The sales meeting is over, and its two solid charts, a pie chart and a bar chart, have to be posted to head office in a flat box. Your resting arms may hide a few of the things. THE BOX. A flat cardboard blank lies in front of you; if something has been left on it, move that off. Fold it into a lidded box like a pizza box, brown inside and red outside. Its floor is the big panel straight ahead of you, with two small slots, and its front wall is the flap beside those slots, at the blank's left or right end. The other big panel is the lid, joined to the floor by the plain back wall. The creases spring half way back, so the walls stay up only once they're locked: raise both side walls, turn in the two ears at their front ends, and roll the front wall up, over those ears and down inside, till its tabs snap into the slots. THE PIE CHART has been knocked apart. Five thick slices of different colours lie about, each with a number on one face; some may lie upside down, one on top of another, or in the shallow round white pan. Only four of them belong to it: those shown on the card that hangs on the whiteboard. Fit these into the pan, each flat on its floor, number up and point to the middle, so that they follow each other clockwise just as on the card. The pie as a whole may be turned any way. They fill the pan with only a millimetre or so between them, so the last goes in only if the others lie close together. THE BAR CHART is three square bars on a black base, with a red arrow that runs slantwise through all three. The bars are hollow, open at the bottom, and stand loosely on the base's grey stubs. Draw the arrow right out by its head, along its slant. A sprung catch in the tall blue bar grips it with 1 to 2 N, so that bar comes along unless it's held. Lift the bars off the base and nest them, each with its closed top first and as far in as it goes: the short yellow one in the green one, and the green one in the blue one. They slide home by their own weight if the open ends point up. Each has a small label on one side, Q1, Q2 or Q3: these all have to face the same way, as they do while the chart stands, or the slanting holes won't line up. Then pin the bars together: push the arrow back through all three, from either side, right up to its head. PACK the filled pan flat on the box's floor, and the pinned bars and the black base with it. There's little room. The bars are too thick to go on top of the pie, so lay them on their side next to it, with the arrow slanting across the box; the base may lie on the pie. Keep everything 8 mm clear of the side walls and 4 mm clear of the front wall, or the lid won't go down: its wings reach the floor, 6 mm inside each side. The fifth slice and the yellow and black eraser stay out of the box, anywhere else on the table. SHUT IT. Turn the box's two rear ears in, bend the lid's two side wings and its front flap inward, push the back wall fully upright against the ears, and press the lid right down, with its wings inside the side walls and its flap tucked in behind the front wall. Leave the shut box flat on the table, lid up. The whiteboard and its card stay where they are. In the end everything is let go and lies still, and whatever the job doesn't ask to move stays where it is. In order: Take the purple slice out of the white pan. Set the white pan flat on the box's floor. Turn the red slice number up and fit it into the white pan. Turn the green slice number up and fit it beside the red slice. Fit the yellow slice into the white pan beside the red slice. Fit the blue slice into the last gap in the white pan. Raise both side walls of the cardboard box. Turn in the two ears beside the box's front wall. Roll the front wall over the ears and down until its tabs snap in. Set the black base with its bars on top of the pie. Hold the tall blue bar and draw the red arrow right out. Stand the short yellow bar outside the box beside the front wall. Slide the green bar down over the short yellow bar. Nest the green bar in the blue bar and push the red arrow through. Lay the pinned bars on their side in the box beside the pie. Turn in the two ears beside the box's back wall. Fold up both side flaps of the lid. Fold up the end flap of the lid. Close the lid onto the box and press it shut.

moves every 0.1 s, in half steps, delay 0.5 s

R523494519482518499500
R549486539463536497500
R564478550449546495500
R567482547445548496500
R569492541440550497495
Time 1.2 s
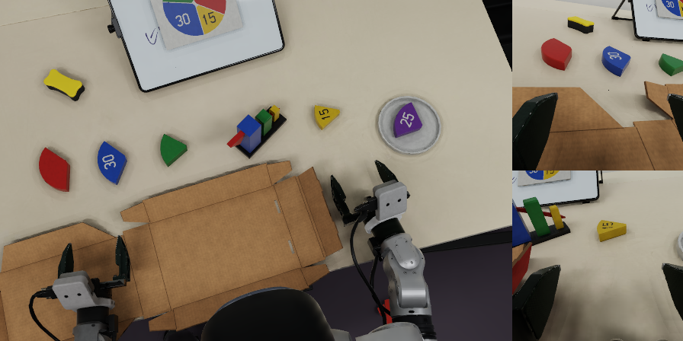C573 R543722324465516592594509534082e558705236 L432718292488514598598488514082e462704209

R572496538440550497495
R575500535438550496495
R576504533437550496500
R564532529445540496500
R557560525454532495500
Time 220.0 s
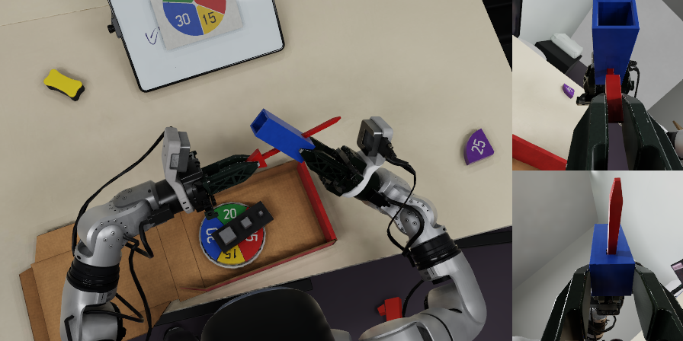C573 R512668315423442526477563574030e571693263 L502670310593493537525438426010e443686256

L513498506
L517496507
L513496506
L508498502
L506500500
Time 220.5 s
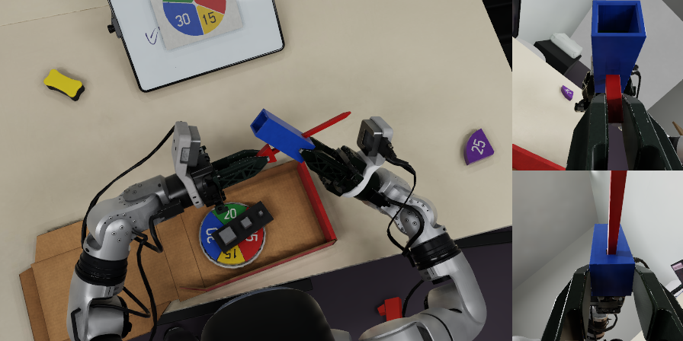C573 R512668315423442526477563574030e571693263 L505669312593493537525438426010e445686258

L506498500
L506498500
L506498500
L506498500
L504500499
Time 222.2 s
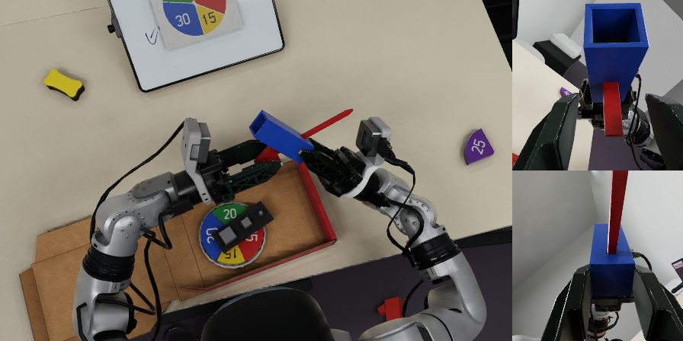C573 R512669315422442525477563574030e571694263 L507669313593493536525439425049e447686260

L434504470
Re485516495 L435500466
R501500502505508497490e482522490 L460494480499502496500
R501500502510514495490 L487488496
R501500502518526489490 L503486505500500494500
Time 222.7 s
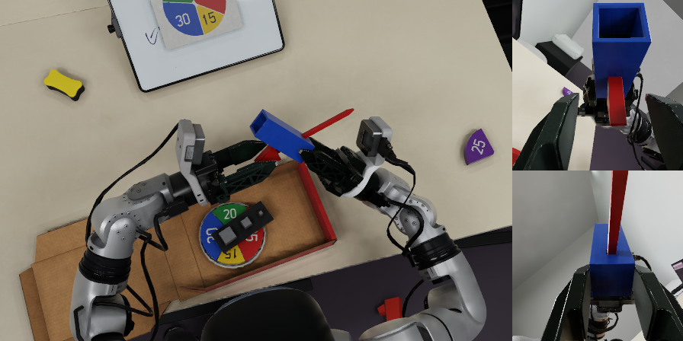C573 R512668315423442525477563574030e571694263 L504670312592493538526438426049e445686258

R501498502524532488490 L503488509500496494500
R503496505526536489490 L502486513500494494500
R503494505526538489490 L502486513499494496500
R503496505526538489490 L503486511497496495500e516508511
R501496502529538488490 L502484513499496496500e517510511
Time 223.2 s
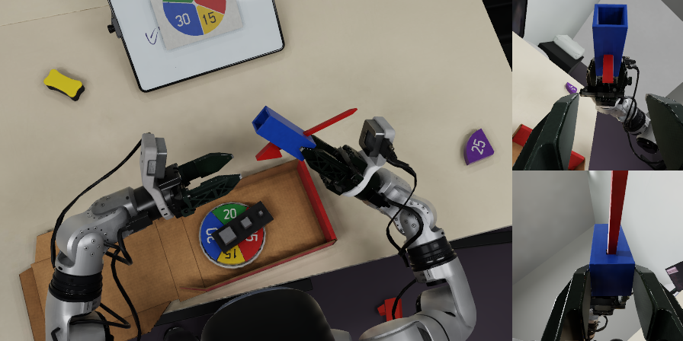C573 R513668316423442528483560578030e569697262 L494670309592493538526438426049e439685252

R501496504529538488490 L500488513499494496500
R501496502527538487490 L500492515498492499500
R501498502527538487490 L502490513499494498500
R499498502527536487490e472520483 L503486509499496496500
R498498501527536487490 L503486511500496494500
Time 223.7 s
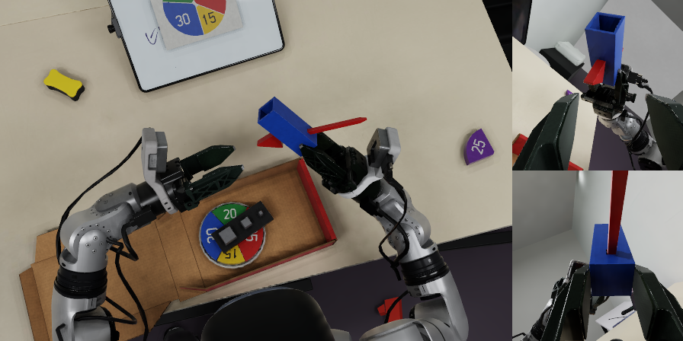C573 R514668318428442538510545589030e566700257 L495667311590489541526436427049e441686254

R499498502527538487490 L505486512500496494500
R500494500527538485490 L505486512499496496496
R498496499527536487490 L505486512499496496500
R496498501527536487490 L505486512499496496500e521506514
R496498501527536487490 L505484512499496496500e523508515
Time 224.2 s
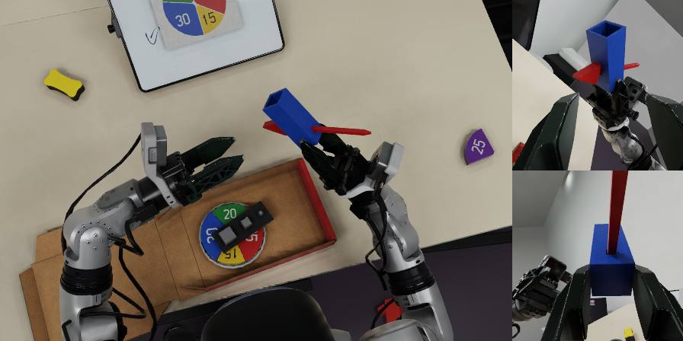C573 R516667320435440546539525588030e562703254 L495666314588488546528435429049e443687256

R495500503525536486490 L502488513499494498500
R494500500527536487490 L500492515500494500500
R494500500527536487490 L508490515499496498500
R494500500527536487490 L512488516
R492500498517522491490 L520490516501498498500
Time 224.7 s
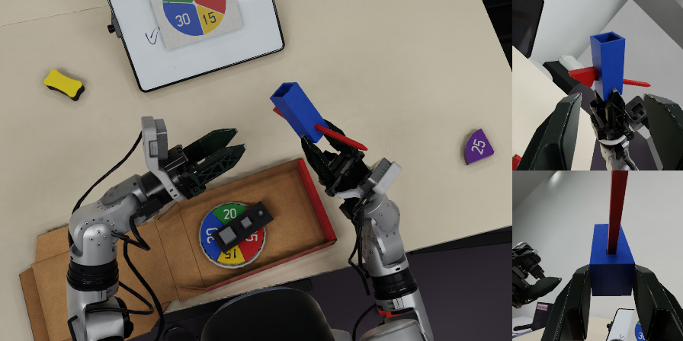C573 R518665321444435551565503576030e556706253 L496663316586484549527433431046e445687257

R490500497508508494490 L525492516
R491500495 L527498514
R491500495 L523500513
R489500495 L522500511e521498514
R489500495 L522500511e521498514
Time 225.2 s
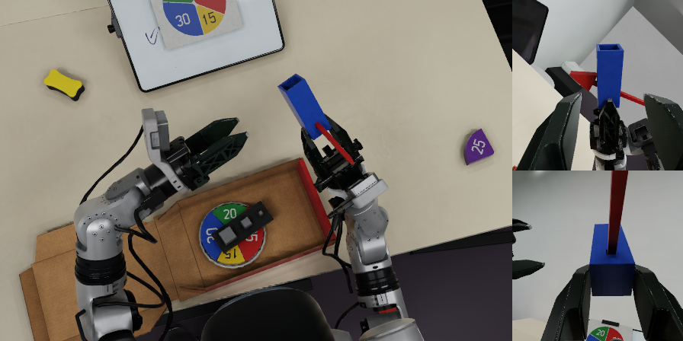C573 R519665323452430553583484554030e549708253 L496660319583483552529433432046e449688260

R489500495 L518500510
R493500496 L516500509
R497498497 L515500505
L512500501
L508502500
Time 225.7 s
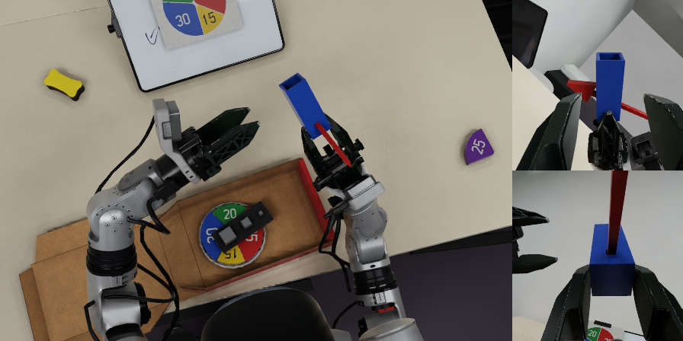C573 R519665323453430553584482551030e549708254 L500659322583482553528432432046e452687262

L509502498
L509500498
L509500497
L509502498
L504502499
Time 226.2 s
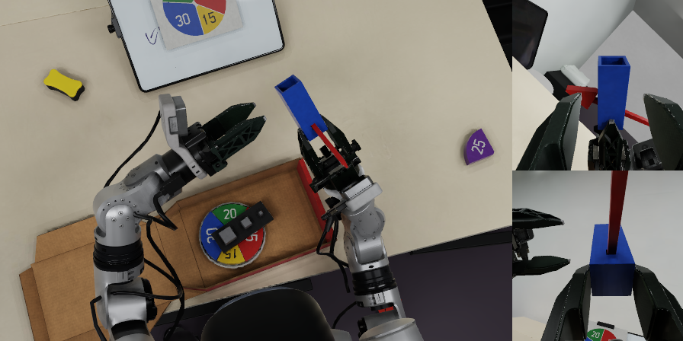C573 R518665322452430552583481552030e549708254 L502659324583482553529432432046e454687264

hold
hold
hold
L517496507498498501500
L527492514
